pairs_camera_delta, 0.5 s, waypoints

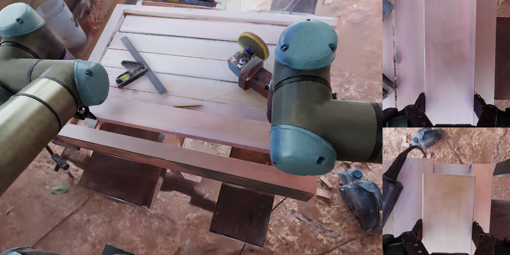R 205 26 627, 17 44 88, -27 88 -38, 70. L -266 -61 765, 18 44 88, -27 88 -38, 70. Camera 768, -16 -43 -89

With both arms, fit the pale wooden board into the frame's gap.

R: position x=+0 y=+7 z=+3 rotation rx=-0.1 ry=+0.2 rz=+0.0 grip=-39 | L: position x=-1 y=+6 z=+4 rotation rx=+0.0 ry=-0.1 rz=+0.0 grip=-40
